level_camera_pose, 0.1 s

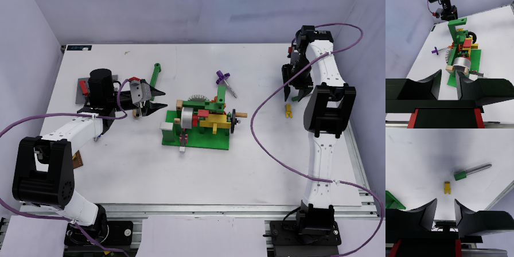R 339 889 617, -2 100 3, 100 3 -5, 43. L -109 762 527, 95 17 26, 20 32 -93, 35. Camera 955, -2 88 48, 100 2 0
R585722404498600503600503495043 L473691382595517526520532407035

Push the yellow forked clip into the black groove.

R585724403500600500600500495044
